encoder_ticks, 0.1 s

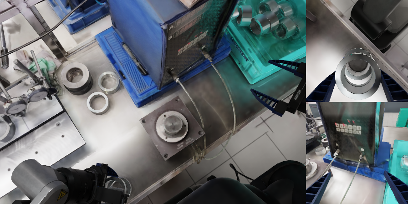R joints 54 -34 -57 -123 44 -57 19, 236 -416 231, 89 36 -27, 37 -93 -3, 102. L joints -71 73 -69 -123 -75 -69 -18, 226 116 78, -29 -31 -91, -73 68 0, 76. Camera 182 -7 923, 23 -15 -96, -55 -83 0
2662,1662,1404,653,2545,1401,2261,102,1244,2877,1264,648,1200,1257,1838,76

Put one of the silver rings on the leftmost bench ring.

2662,1662,1404,653,2545,1401,2261,102,1240,2861,1254,635,1185,1267,1816,55
